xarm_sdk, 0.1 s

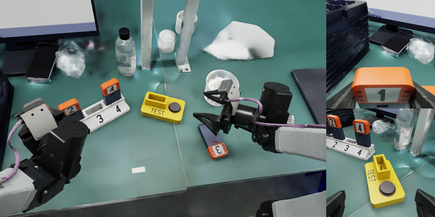R 329 -217 131, 57 78 -28, 81 -59 0, 73. L 336 209 144, 87 42 -25, 44 -90 4, 53. Camera -1 -1 707, 49 -15 -86, -16 -98 8
right.set_servo_cartesian([329.1, -216.7, 131.2, -179.8, -73.9, 53.6])
right.set_gripper_position(696)
left.set_servo_cartesian([335.5, 208.7, 144.3, 170.8, -75.2, 34.9])
left.set_gripper_position(499)

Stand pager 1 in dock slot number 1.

right.set_servo_cartesian([329.2, -216.7, 131.5, -179.9, -73.9, 53.7])
right.set_gripper_position(697)
left.set_servo_cartesian([336.5, 208.6, 143.9, 165.7, -75.3, 40.5])
left.set_gripper_position(111)
